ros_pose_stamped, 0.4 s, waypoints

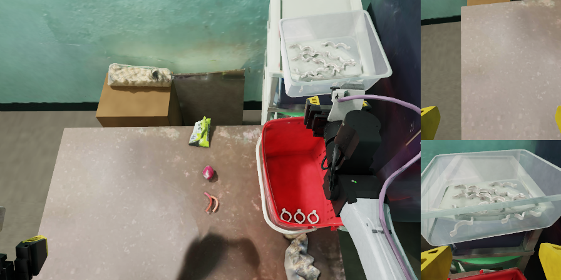R 546 -292 295, 95 -18 -25, -15 -98 14, 72. L 250 350 284, 66 -5 -75, -7 -100 1, 94. Camera 153 -1 864, 46 -2 -89, -1 -100 1
right_pose: {position: {x: 0.5457, y: -0.2923, z: 0.2954}, orientation: {x: 0.790, y: -0.018, z: 0.604, w: 0.101}}
right_gripper: {position: 0.0716}
left_pose: {position: {x: 0.2497, y: 0.3503, z: 0.2844}, orientation: {x: 0.935, y: -0.031, z: 0.354, w: 0.015}}
left_gripper: {position: 0.0938}

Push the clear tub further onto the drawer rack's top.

right_pose: {position: {x: 0.5689, y: -0.2899, z: 0.2669}, orientation: {x: 0.798, y: -0.013, z: 0.597, w: 0.086}}
right_gripper: {position: 0.0725}
left_pose: {position: {x: 0.2497, y: 0.3502, z: 0.2845}, orientation: {x: 0.934, y: -0.032, z: 0.354, w: 0.015}}
left_gripper: {position: 0.0939}
